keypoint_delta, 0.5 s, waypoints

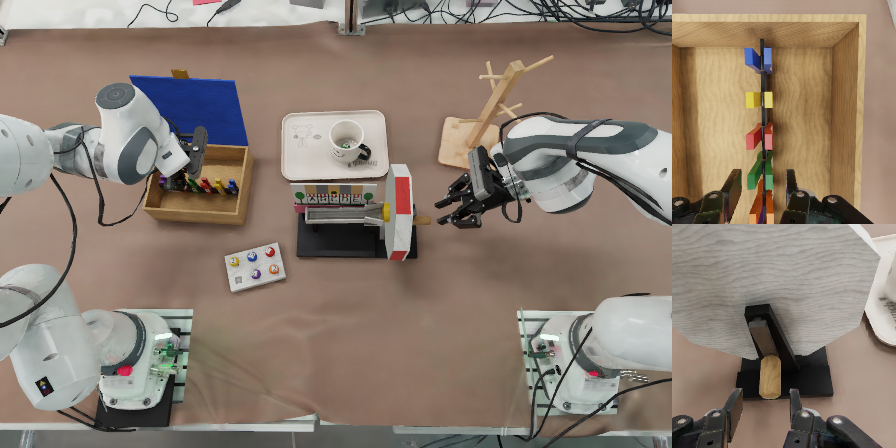R 244 911 341, -67 73 -12, 2 18 98, 40. L -401 948 450, 2 100 0, -6 0 -100, 37. Camera 1046, -1 95 32, 100 1 0

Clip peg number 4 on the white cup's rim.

R500500500500501504500499496 L499518503493500496493500505
